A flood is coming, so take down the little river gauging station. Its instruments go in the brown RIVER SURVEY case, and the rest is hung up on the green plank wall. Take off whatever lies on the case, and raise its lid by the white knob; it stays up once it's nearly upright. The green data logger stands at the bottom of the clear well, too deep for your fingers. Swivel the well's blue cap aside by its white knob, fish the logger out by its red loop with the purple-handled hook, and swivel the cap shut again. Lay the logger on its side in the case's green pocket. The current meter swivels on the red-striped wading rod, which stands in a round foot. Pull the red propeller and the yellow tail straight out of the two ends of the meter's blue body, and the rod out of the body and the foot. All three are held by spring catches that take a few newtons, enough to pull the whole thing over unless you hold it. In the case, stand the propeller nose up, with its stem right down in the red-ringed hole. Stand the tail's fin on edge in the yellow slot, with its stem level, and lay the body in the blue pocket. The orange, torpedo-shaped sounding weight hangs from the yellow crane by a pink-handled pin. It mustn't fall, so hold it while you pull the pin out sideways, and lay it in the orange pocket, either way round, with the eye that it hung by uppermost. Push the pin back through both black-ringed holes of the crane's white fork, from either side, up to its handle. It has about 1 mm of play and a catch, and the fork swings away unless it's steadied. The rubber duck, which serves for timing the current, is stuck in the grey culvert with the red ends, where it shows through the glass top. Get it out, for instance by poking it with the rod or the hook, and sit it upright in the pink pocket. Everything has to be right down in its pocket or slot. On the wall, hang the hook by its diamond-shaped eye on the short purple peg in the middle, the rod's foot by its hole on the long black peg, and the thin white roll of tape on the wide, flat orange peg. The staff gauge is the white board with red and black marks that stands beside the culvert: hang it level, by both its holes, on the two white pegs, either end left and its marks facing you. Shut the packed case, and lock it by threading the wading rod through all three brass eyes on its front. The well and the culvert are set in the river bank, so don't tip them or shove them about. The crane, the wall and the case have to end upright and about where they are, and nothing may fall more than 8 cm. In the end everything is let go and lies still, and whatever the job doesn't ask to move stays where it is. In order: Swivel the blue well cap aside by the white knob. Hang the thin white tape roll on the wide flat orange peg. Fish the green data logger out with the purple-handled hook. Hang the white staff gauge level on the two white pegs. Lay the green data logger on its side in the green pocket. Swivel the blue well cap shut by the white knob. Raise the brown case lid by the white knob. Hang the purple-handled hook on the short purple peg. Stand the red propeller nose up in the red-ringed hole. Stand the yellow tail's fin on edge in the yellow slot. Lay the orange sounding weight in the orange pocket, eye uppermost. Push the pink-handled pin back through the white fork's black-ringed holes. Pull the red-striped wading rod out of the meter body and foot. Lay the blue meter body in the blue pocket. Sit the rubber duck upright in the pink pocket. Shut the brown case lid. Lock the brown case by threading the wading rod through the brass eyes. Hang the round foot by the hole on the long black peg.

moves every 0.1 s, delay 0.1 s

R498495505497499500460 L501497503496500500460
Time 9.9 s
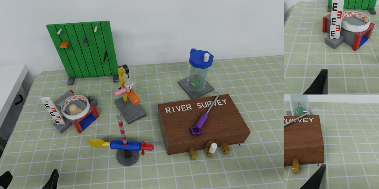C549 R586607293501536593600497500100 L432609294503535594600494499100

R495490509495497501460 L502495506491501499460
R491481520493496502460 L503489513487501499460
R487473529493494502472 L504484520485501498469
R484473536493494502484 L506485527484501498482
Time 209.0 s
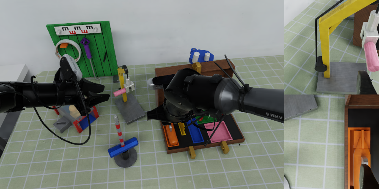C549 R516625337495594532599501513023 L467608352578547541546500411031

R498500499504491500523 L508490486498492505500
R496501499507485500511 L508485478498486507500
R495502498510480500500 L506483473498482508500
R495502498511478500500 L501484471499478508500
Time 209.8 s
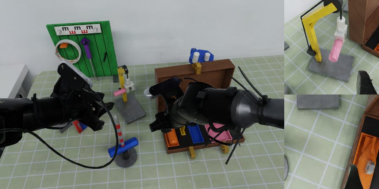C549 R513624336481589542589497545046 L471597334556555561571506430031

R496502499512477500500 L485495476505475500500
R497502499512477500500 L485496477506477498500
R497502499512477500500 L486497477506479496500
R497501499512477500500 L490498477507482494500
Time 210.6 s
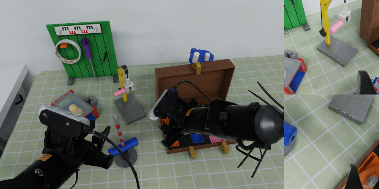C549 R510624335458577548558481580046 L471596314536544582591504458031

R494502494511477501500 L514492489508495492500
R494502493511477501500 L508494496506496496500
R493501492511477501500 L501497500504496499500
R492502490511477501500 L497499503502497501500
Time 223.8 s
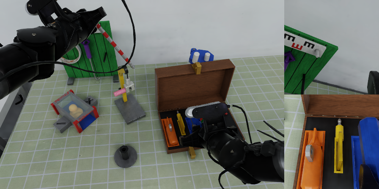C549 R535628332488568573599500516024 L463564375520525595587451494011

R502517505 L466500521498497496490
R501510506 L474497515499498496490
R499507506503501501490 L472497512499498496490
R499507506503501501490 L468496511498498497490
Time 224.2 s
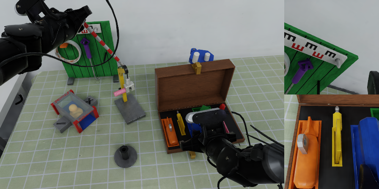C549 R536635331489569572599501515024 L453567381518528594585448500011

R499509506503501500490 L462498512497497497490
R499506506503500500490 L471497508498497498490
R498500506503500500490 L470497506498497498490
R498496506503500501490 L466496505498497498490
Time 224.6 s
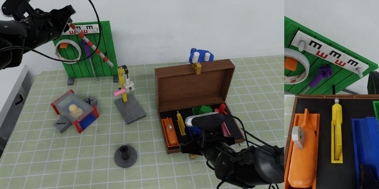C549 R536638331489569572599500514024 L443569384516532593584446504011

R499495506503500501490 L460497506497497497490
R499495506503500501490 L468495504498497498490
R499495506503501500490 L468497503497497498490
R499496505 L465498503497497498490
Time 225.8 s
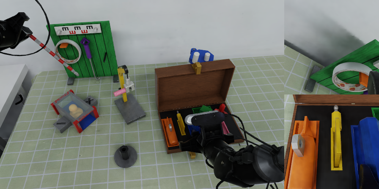C549 R536637333490567574599500513024 L410579386510548587579443522011

L467514503493497497490
L473509502495497498490
L475512502495497498490
L476516504495498498490
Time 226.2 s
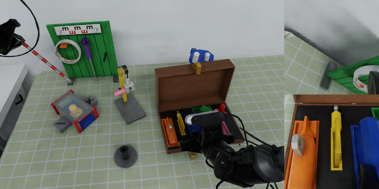C549 R536637333490567574599500513024 L401586387510556582577443529011

L472522505493497497490
L478515503495498498490
L480517502495498498490
L482517503495498499491
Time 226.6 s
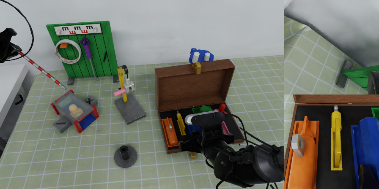C549 R536637333490567574599500513024 L394595387510563577575444536011

L482518504495498499491
L483517503495498499491
L489508502497499499490
L492506501498499499490
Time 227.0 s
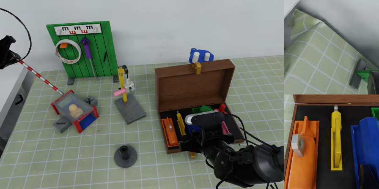C549 R536637333490567574599500513024 L389603388510568573573445541011

L492503502499499500490
L491501503499498500490
L491501502
L492500502500499500490
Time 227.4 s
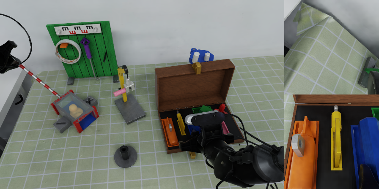C549 R536637333490567574599500513024 L387608388511571570572446544011

L493499502500499500490
L493498502
L494498502500499500490
L494495502
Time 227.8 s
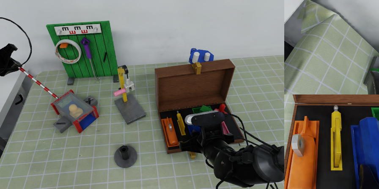C549 R536637333490567574599500513024 L386611388511573568572447545011

L495493503
L496491502
L497490502
L497490502
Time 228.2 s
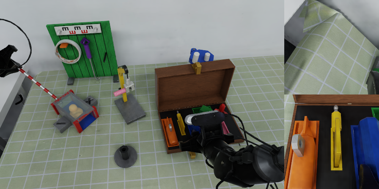C549 R536637333490567574599500513024 L385612388511573567572447546011

L497490502
L497491502
L498492502
L499494501
L500495501
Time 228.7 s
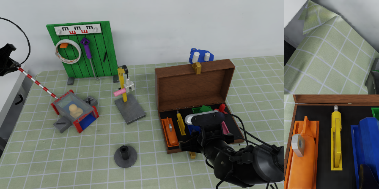C549 R536637333490567574599500513024 L385611388511573568571447546011

L500497500
L500498500
hold
hold
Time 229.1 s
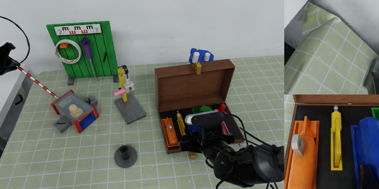C549 R536637333490567574599500513024 L385610388511572568571447545011

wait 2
R499500500 L503507497498500497490
R498500501 L506513494497500493490
R499501501 L510521490495501488490
R500502501500499500490 L515529486493502484490
R501504500 L517533486491503483490
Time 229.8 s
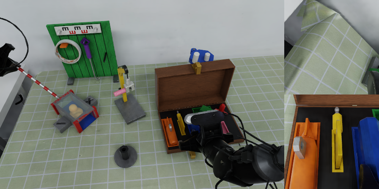C549 R535637333490567574599500514024 L385611387514572567568443547011

R500504499 L517535488491504484490
R501505499 L517533491491505485490
R502506499 L516530493492505485490
R502507499 L515527495493505486490
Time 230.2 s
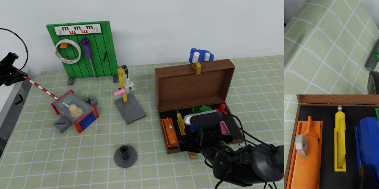C549 R535638333489567574599500515024 L390620383528575560560437550011

R503507499 L514524496493505486490
R503505500 L515524495493505486490
R503503500 L516524494493505485490
R504502500 L520523492493505487490
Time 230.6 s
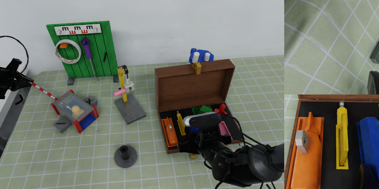C549 R534639333488567573599501515024 L392627383539574555554434551011

R504502500 L522521492494505488490
R504501499501501500515 L524516490495505491490
R504501500501501500515 L526514489496505492491
R504501500501501499513 L527514487496505493490
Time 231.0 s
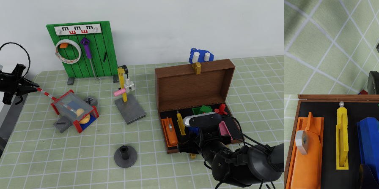C549 R534639333488566574599501515031 L396632381547573550549431554011

R503503498 L529512487496505493490
R501492497 L528509487497505494490
R500479497 L528509488497505494490
R499469498 L527509488498505495490
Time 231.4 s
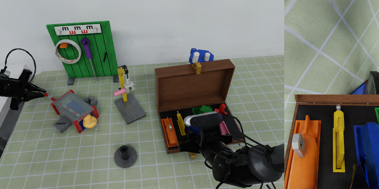C549 R536637333490566575599499514038 L403635376553572545547431555011

R497464498499499502500 L526510488498504495490
R494474499 L524509489498504495490
R493485500 L521508491498503495490
R493493500 L516505494499503496490
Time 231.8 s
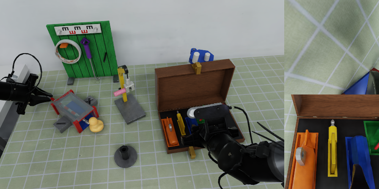C549 R537629333490566574599499514038 L409638373557571542546430555011

R493495500 L511503496499502497490
R493495501 L501500501500501499490
R493495501 L494499504
R495495501 L489497507501500500490
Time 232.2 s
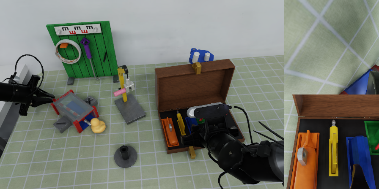C549 R536629333489566574599500514038 L409637374557570543546430554011

R497497500 L488499507500500500490
R498499500 L489501504499499500490
L492503502
L497503500
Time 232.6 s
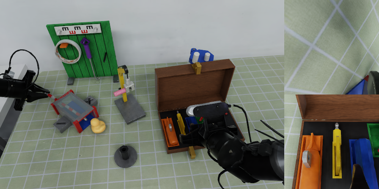C549 R535628333489566574599501514038 L405635377554571546547430553011

L498504500498501498490
L498504499
L497503500
L496503500498501499490
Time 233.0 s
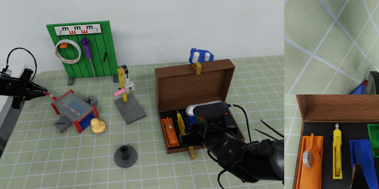C549 R535628333488566574599501514038 L402635379553571546547430553011

L498504499
L500505498
L502506497498501498490
L504506496498501497490
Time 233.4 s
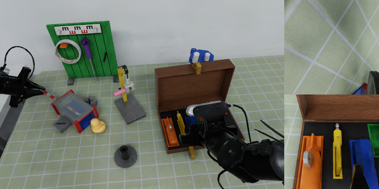C549 R535628333488566574599501514038 L401634380553571547548430553011

L504506496498501497490
L504506496498501498490
L504506496498501497490
L504505496498501498490
L503504497
L502502498
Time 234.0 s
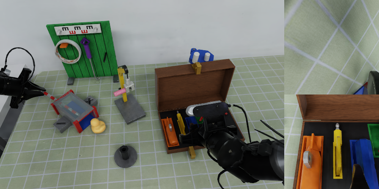C549 R535628333488566574599501514038 L401635379554571545547430554011

L502502499
hold
hold
hold
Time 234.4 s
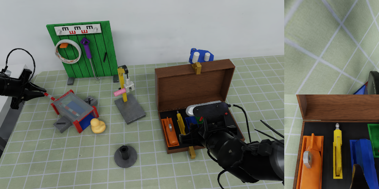C549 R535628333488566574599501514038 L401636378554571545547430554011

hold
R490497503500497503528 L493494504501499502490
R480494507501493506528 L486489507503497504490
R468491510501488509515 L481482509505496508490
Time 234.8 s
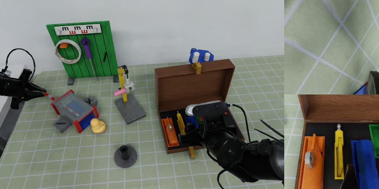C549 R533627334486566574599503516057 L401635379554571545547430554011

R461490511501485510500 L476477510507495512490
R469493509500488508500 L478477509507495512490
R468495509498487507500 L480472509508495514491
R465497511497486506500 L482470507508495516490
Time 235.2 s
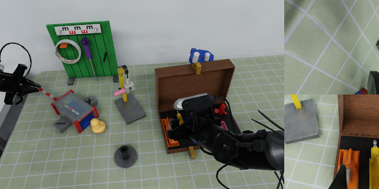C549 R521624337467562571594514532065 L396629381545573552551432552011

R473499509498489504500 L486477505506496514490
R471502508497489503500 L485473507508496515491
R468506510496488502500 L485469508509495517490
R461509509494486501500 L483464512510496520491
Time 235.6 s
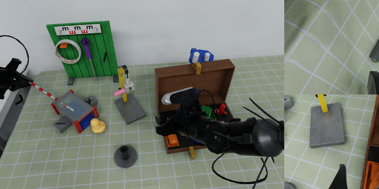C549 R511624340456562565589519542065 L392624382534575557556435552011

R459511507493486499500 L481460516511497522491
R474509503495490498500 L485470512508498516490
R474509501496491497500 L487473512507498514490
R468509500496491496500 L487472513507498514490
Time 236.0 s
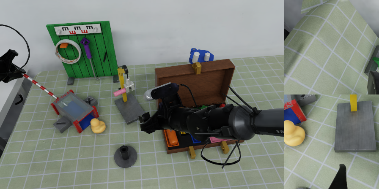C549 R499627343448566554582522553065 L388616385519575564565442548011

R460508499497491494500 L489475511507498511490
R457506496498491493500 L492479509506499508490
R471504496499494494500 L494484506504499505491
R471505496501497494500 L495487505503500504491
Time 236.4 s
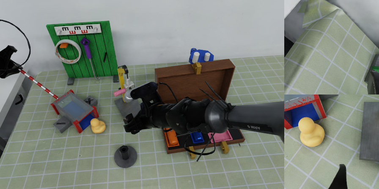C549 R487629343446570546577520560065 L386613387513574566569445547011

R468505496503498493500 L495487505503500504490
R472504497503499494500 L496488505503500504490
R473505495504499494500 L497491503503500503490
R476505495504500495500 L498494502
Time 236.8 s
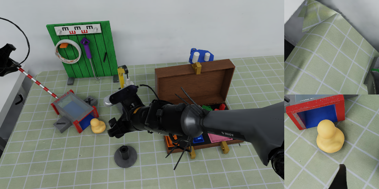C549 R476630342449573546576514564065 L385611388512573567570446546011

R477506495504500495500 L499495502
R481505495504500496500 L500498501
R489503498503500497500
R492502499503501498500
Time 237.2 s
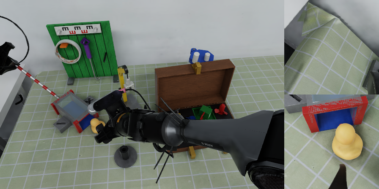C549 R468632339452573548576507565065 L384609388511572569571446546011

R492501499503501498500
R492501499503501498500
R492501498503500499500
R493501498503500499500
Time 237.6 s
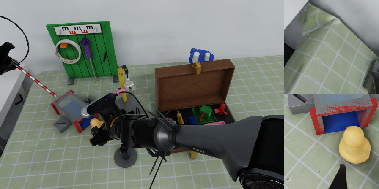C549 R465632339453573550576504565065 L384609388511572569571446545011

R493501499503501499500
R493501499503501498500
R496500500
hold
